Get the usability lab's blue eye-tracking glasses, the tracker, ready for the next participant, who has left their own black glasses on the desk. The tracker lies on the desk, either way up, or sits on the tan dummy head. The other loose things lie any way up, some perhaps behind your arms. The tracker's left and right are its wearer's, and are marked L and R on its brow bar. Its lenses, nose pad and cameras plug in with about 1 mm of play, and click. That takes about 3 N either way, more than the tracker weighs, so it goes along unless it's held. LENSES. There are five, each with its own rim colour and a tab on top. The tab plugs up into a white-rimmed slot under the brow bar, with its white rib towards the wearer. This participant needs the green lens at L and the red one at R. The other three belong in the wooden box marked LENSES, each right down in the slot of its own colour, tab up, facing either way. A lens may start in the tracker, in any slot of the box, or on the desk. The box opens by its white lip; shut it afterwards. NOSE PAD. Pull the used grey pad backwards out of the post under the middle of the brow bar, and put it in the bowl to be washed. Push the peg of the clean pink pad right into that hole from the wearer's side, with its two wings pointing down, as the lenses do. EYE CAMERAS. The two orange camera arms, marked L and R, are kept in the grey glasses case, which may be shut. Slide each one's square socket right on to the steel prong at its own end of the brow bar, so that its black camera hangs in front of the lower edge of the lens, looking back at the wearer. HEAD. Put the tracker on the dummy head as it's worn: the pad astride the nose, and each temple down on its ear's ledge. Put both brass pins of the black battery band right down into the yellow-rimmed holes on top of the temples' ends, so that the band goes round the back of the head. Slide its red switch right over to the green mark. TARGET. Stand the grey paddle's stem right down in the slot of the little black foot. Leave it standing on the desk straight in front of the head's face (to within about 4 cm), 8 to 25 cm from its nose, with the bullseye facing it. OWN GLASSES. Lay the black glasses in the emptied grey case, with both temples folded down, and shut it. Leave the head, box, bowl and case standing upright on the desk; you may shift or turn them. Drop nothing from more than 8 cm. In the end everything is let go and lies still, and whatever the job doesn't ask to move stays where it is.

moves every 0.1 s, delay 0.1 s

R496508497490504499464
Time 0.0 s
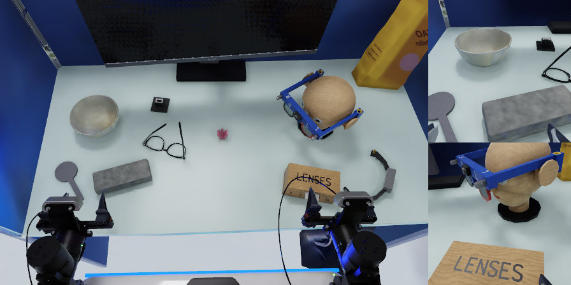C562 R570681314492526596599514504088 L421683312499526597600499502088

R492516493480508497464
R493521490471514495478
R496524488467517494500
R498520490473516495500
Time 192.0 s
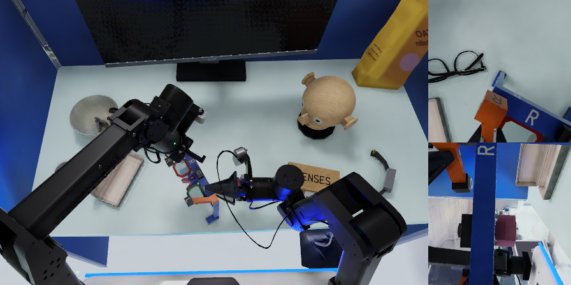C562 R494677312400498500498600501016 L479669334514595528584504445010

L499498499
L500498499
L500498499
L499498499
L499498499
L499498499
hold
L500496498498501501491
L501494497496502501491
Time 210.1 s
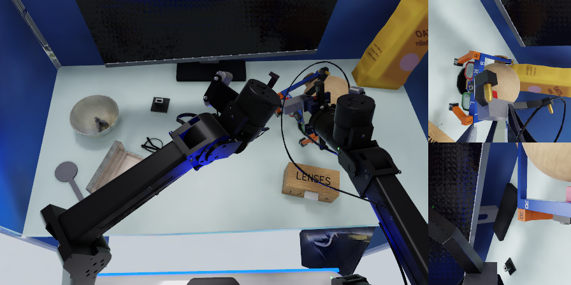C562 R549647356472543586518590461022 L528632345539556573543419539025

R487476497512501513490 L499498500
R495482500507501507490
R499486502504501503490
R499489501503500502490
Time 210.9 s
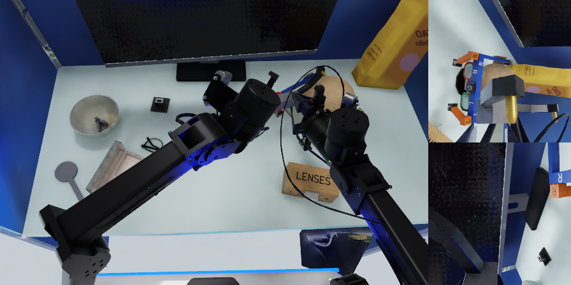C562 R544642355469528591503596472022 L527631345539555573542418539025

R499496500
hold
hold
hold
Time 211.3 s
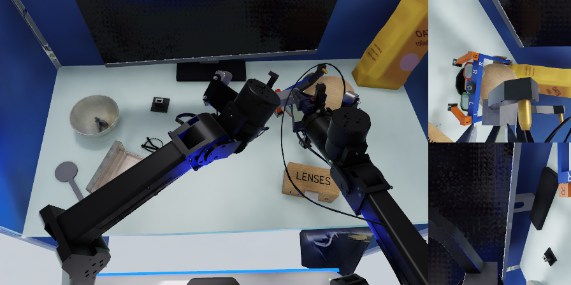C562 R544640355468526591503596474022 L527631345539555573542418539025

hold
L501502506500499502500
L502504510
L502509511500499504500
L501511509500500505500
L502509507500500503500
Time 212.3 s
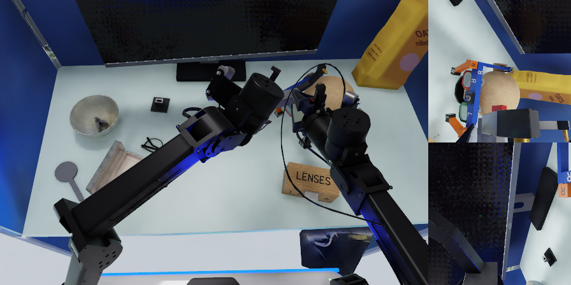C562 R544640355469526591503596474022 L528634351536556575544419539025

L503503502
L503503501
L503503500
L503503500
L502503500500502501476
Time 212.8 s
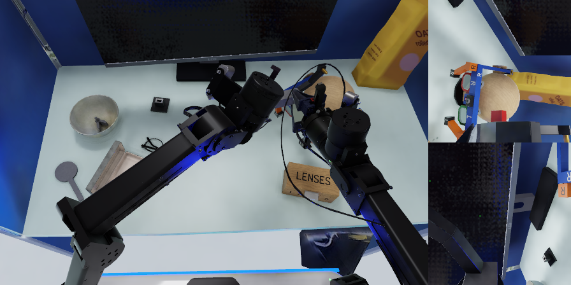C562 R544640355469526591503596474022 L528634352536556575544419539025

L502502500500501501476
L502502500500501501489
L501502500499500500490
L500501500499500500490
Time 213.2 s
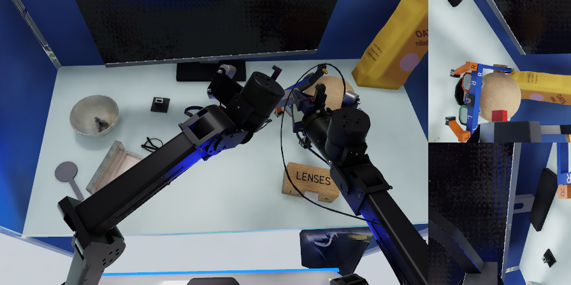C562 R544640355469526592503596474022 L529635352536556575545419538011

hold
hold
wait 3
R500500500500499500514
R500499500500499500509
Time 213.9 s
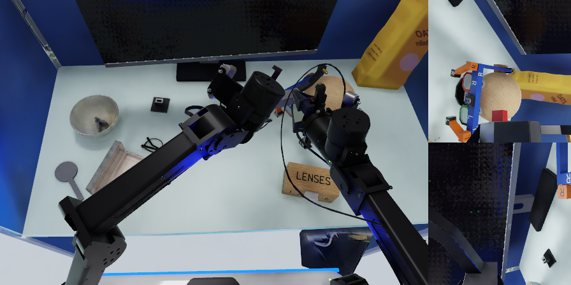C562 R544640355469526591503596474022 L529635352536556574545420539011

R500499500500499500507
L499497501
L499497501
L499497501
R505498487 L499498501
R509494474 L499498501
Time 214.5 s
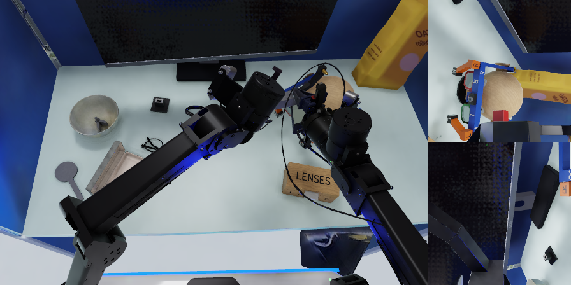C562 R544639354468525591502597474031 L529635352537557574545420540011

R511493466 L499498501
R511496465
R505503477502490493500 L489497509500498496490
R498509489505481487500 L480495517499496492491
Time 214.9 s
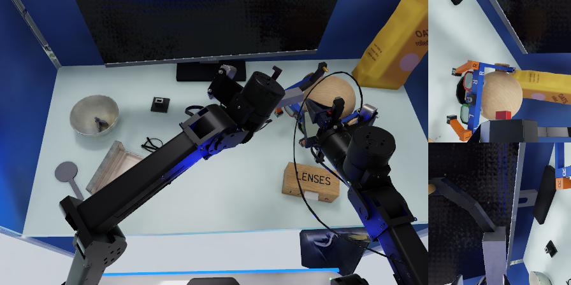C562 R548634343467523592503597477031 L529636352536557574545420540011

R489513501510470481500 L466489533498493485491
R484510507515464478500 L458484541498492479491
R482510510518460477500 L459487549501497477491
R482507509519460477500 L464490553505503477491
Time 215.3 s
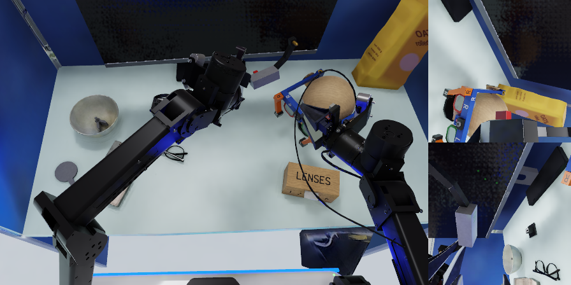C562 R546638344441523577529596494031 L514634366538553576527415545011

R482507508520459477500 L485497542514518480491
R483511506519460477500 L502502529522529484491
R485514504517461478500 L520499498528538490491
R486514502515463479500 L527496474530541494491
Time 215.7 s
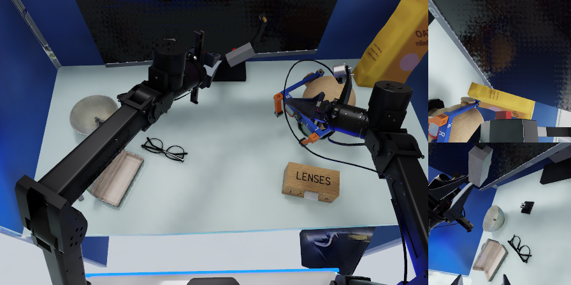C562 R540640350416528547547581535031 L504638382561531573514405529010

R488513498511470484500 L524497455530541498491
R490512494508476489500 L516494448532540500491
R494507493504486495500 L510496451536536500491
R497504493501494499500 L506501457538532499491
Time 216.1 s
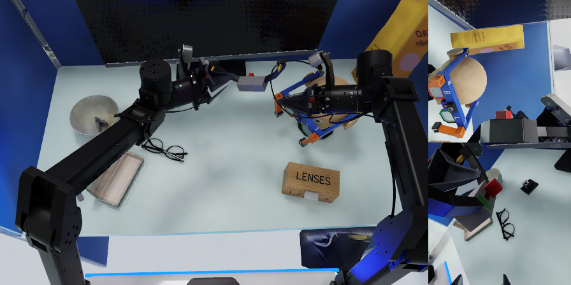C562 R537643352412541523546564562031 L512640367591510541516402488010

R498500495 L511504470542524498491
R498500496 L516508482544517496491
R498500496 L519504491543509494491
R498500496 L522496493542504492491
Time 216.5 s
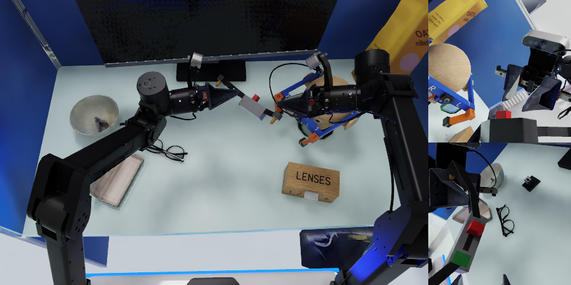C562 R537644352412542521545562564031 L516643359598493516504420440010

R498500496 L519490494535502492491
R498500497 L513492495527500493491
R499499498 L506496498515500496491
L502498499506500498491
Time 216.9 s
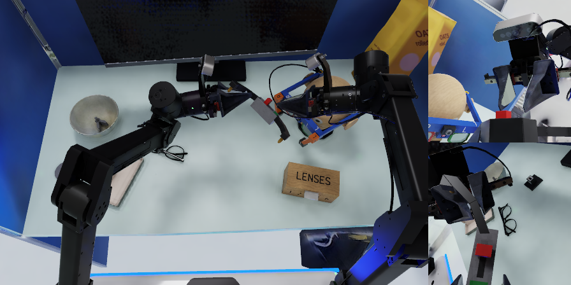C562 R537644351411541520544563564031 L522642357598480507496449414010

L501499499
hold
hold
hold
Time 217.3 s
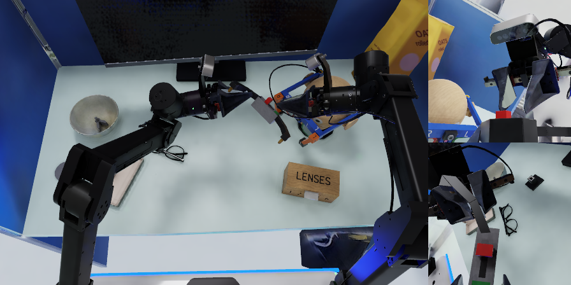C562 R536644351411541520543564564031 L522642357597479507496452412010

R495503500499504500500
R491506499498507499500
R491505502499509498500
R495504504500508498500
R496504506500506498500
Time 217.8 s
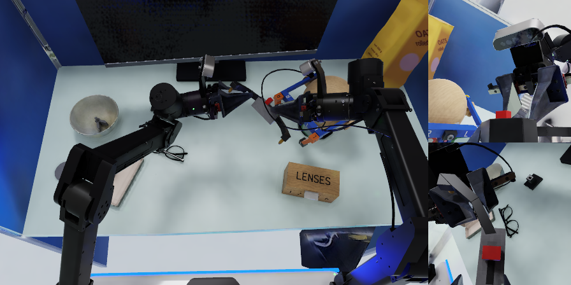C562 R533645349412541524547565560031 L522642357597479507496452412010

R495505507499503499500
R494506506
R494508505
R495509504
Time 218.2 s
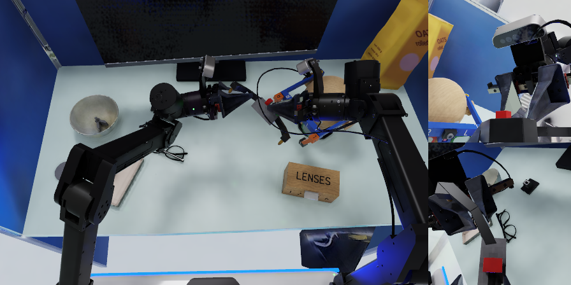C562 R531645350413541527549564560031 L522642357598479506495452412010

R496508503 L500498501
R497507502498501499500 L500497501
R498507501498501499500 L500497501
R498507501497501499500 L500497501
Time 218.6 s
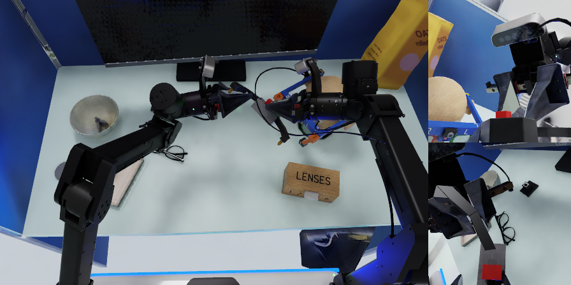C562 R531645351413541528549563560031 L522643357598479506495452412010

R498507500497501498469 L500497500
R498507500497501498469 L500497500
R496504498497499500483 L500497501
R497504498498500500483 L500498501
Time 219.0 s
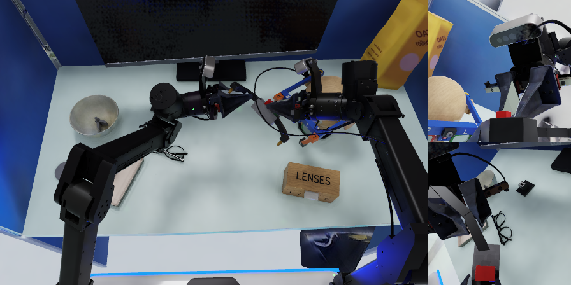C562 R531646351414542529551563559018 L522643356598479506495452413010

R497504498498499500483 L500498501
R497504498 L501498501
R497504498 L500498501
R497503498 L500498501
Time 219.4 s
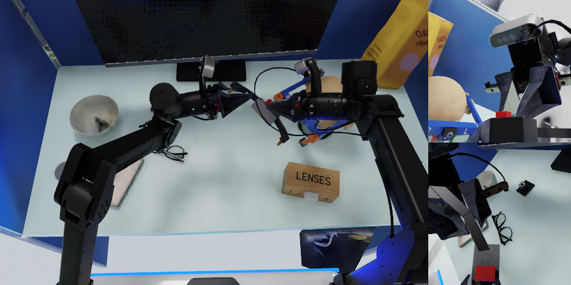C562 R531646352414542529551563559018 L522643357598479506495452413010

R497503498 L501498501
R497504497
R497504497
R497504498
R497504498
R498502498499500500521
R500501498499500500521
R501501499499500500516
R505501501
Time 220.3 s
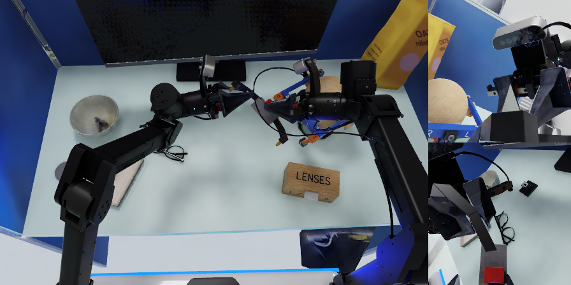C562 R530646351414541528550563559036 L523642357597479508496452412011

R505500502 L498502499
R505497504503501499500 L498509497498503503491
R505496505504501499500 L499509496498503503491
R505496505504501499500 L499507497498502503491
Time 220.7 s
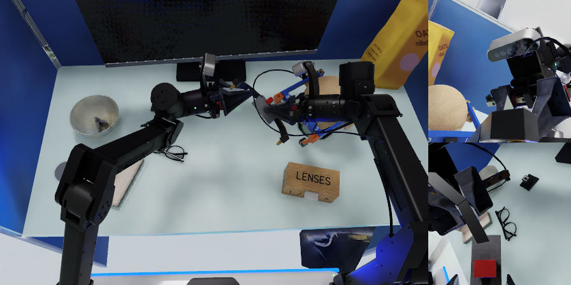C562 R530647350414543526550566557037 L523641357597477508496453412010

R505495505504501499500 L499504498
R505495505504502500500
R504497504503501500500
R503498503
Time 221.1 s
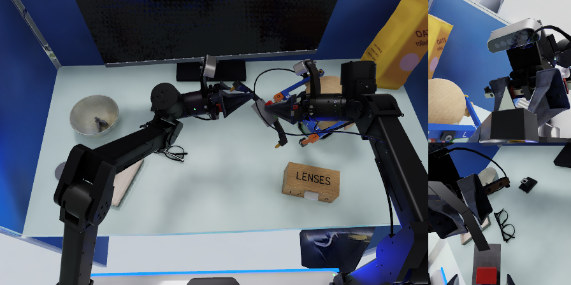C562 R531647351414542528550564558037 L523642356598479507496452412010

R501498501
hold
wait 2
R499502499500501501500
R498504498500502502500
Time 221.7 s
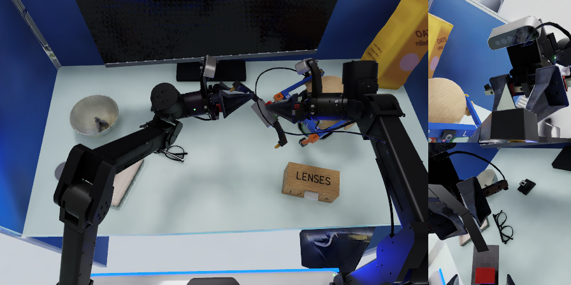C562 R531646351414542529550563559037 L523642356598479507496452412010

R498506497499502503500
R498505498499502503500
R498503499
R498500499
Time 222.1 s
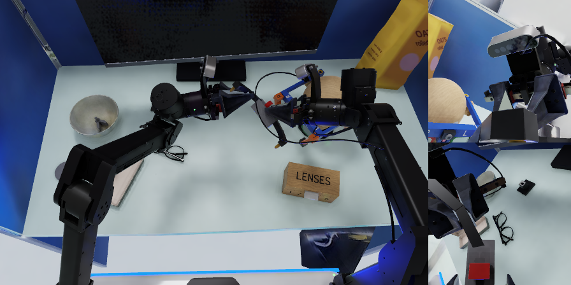C562 R531649350414540531550565557037 L523642356598479507496452412010

R499499499
hold
hold
hold
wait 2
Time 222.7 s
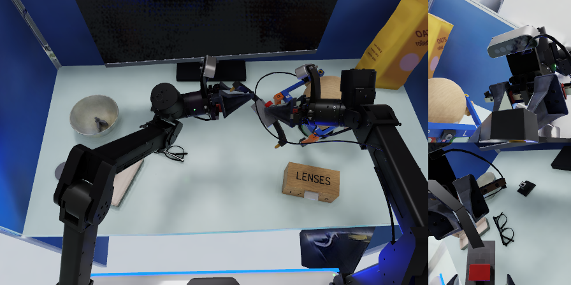C562 R531648350414539531550565557037 L523642356598479507496452412010

hold
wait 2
R498501499500500502500
R497502498500500504500
R498501499500500504500
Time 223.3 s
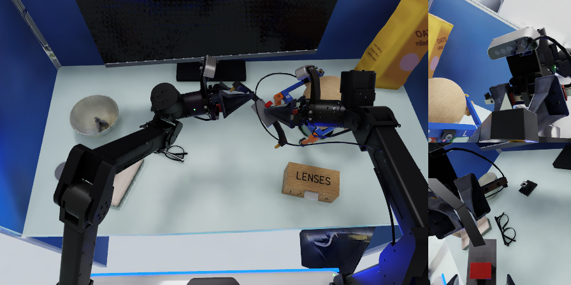C562 R531649350413538531549567556037 L523642356598479507496452412010

hold
hold
hold
R500500500500500500463
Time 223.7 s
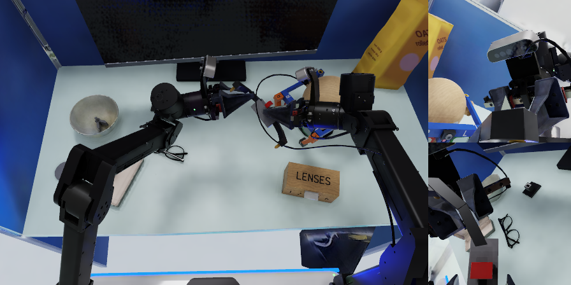C562 R530649350412536531547568556037 L523642356598479507496452412010

R500500500500500500463
R500500500500500500478
R500500500500500500479
R500500500500500500479
